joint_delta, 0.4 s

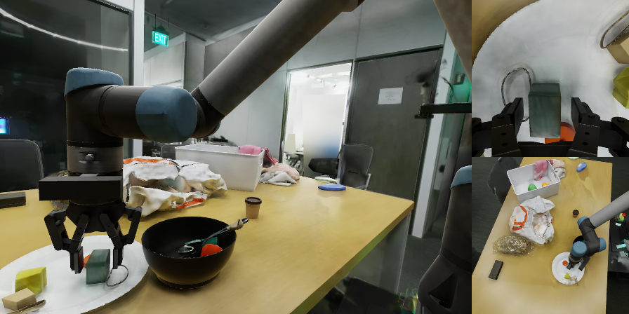R joints -159 -62 105 -133 -90 -126, 499 338 34, 0 0 -100, 54 84 0, 46. Camera 103 481 271, 62 -77 -13, -77 -63 7

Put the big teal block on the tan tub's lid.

R499501501500500500500
